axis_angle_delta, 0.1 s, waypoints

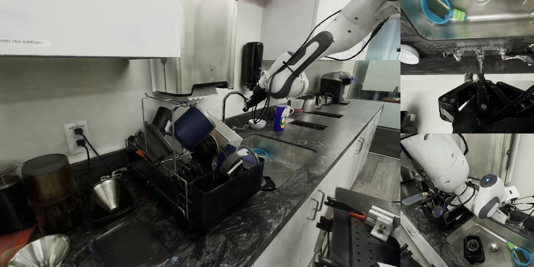R 635 -394 212, 63 -20 -75, 30 96 -1, 0. Camera 251 562 442, 55 -77 -34, -82 -58 -1

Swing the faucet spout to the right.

position: 1.6 -2.6 0.0; rotation: 0.35 -0.75 0.56 1.1; gripper: 0.0
